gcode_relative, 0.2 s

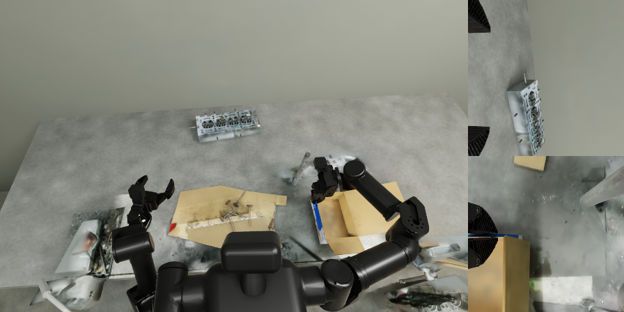R 395 -346 85, 5 -1 -100, -2 -100 1, 3. L 482 345 253, 94 -22 -27, -23 -97 0, 105. Camera -95 35 1244, 55 -1 -83, -6 -100 -3

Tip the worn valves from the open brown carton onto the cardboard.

T1 G91 G1 X-0.1 Y-0.6 Z-6.7 A0.0 B0.0 C0.0 S0.0
